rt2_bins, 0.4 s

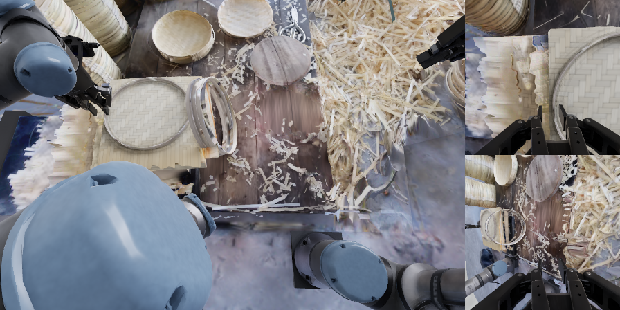R 462 -429 418, -8 60 -80, 10 -79 -60, 31. L 396 414 280, -5 7 -100, 13 -99 -7, 32. Camera 68 6 821, 34 3 -94, 3 -100 -2

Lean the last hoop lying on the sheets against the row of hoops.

0 128 128 128 128 128 128 163 125 146 129 128 128 128 162
